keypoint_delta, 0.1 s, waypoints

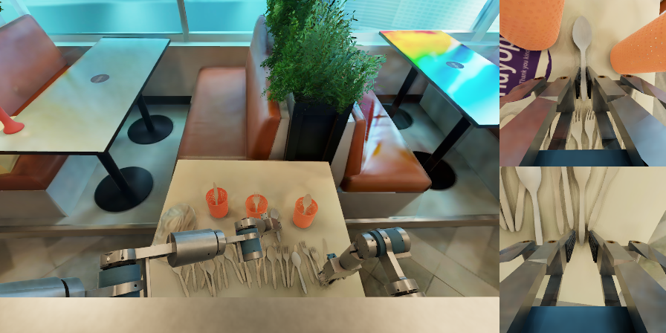R 271 897 256, -1 100 6, 98 0 18, 24. L 111 894 453, 35 85 39, 91 -41 10, 8. Base. Camera 917, 0 75 66, 100 0 0

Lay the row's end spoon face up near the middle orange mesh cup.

R500500500523500504477500496 L501500500510495501486505499 B500500500
